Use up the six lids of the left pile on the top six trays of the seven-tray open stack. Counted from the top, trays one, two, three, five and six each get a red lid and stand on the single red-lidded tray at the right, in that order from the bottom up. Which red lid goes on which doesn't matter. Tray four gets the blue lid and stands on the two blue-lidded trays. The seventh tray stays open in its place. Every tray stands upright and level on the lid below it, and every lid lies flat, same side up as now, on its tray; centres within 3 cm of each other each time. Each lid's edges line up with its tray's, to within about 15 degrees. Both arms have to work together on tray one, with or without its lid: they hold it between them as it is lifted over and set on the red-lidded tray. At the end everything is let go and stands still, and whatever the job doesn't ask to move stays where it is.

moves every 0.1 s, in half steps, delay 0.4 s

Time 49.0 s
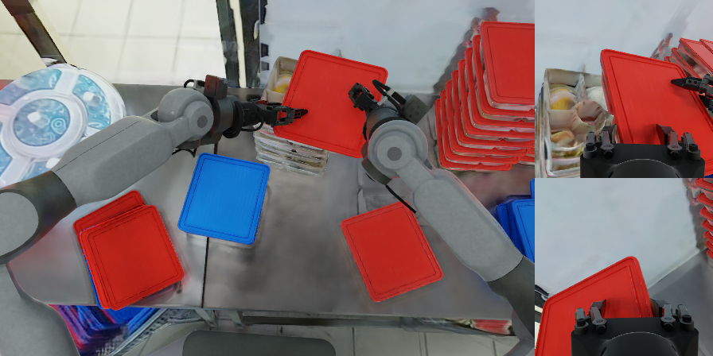C565 R553716399501561579581546463064e610684271 L516718389572555542569451446059e402653298

R474498472502490504490 L555486454502508496504
R472498476502490502490 L551486458502506496500e500510506
R472498476502490502490 L551484458502506494490e498514506
R470498474500490504490 L551486454500508494490
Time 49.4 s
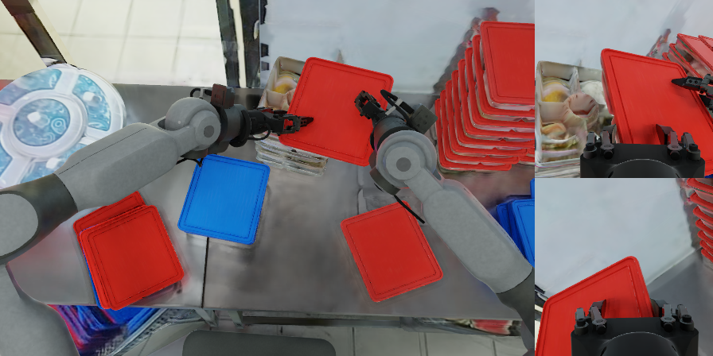C565 R556717395501561579581546464063e613685267 L519719385572555543569452446059e402652298

R472500472500490504490 L552486452500508494504
R474500472502490504490 L553484454502506494500
R470498476502488504490 L551484456502508496490
R470498474502488504490 L551484456502508496490e505514508
